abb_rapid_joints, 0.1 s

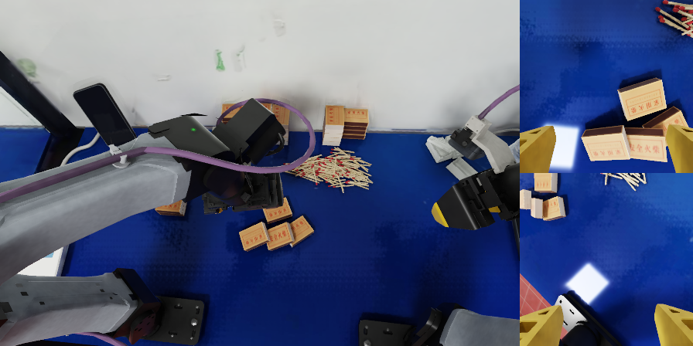R joints -26 82 63 -86 -26 -59, 192 -243 147, -1 50 -86, 49 -75 -44, 61. L joints -39 78 49 -47 -3 -48, 209 71 81, 22 -10 -97, 15 -98 14, 75. Camera -12 -13 619, 45 11 -89, 11 -99 -7
T_ROB_R: MoveAbsJ [-26.2,81.9,63.3,-86.1,-26.4,-59.1], vmax, fine, tool0;
T_ROB_R: g_MoveTo 61.1;
T_ROB_L: MoveAbsJ [-39.4,77.8,48.6,-47.5,-3.2,-48.2], vmax, fine, tool0;
T_ROB_L: g_MoveTo 75.2;

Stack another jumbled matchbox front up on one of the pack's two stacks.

T_ROB_R: g_MoveTo 61.7;
T_ROB_L: MoveAbsJ [-47.5,88.3,56.8,-48.5,-4.8,-70.1], vmax, fine, tool0;
T_ROB_L: g_MoveTo 75.0;
